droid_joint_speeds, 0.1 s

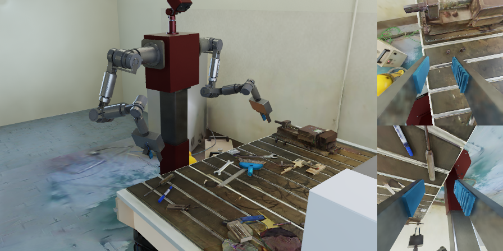R joints 85 -71 83 115 44 -101 -75, 131 -336 152, -4 43 -90, -100 -9 0, 47. L joints -90 -103 97 -107 42 95 -63, 348 491 164, 21 46 -86, 91 -42 0, 36. Torso joints 302. Base. Camera 1163 -1463 873, -56 76 -34, 81 59 0

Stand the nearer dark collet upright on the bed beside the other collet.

[0.00, 0.00, 0.00, 0.00, 0.00, 0.00, 0.00, 0.38, 0.03, 0.12, 0.10, 0.00, -0.08, 0.06, -0.08, 0.51, 0.000, 0.000, 0.000, 0.00]
